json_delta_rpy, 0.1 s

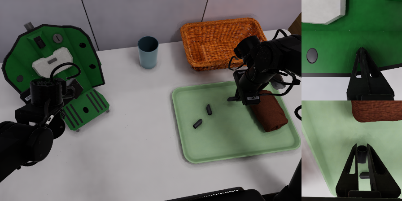R 338 -287 44, -1 0 -100, -100 5 1, 13. L 386 315 139, 75 39 -53, -43 -32 -85, 0. Camera 69 47 674, 43 -7 -90, -16 -99 0

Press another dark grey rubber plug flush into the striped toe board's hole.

{"right": {"grip": 0.04}}
